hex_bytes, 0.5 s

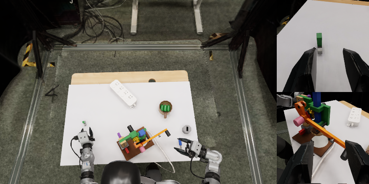R 187 981 131, -89 25 38, 40 2 92, 42. L -305 1115 231, -22 36 91, 97 -2 25, 35. Camera 1196, -1 92 38, 100 1 0

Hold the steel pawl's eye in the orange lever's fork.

7FA7F78038097FA7FF7597F17B78B68788107B290B
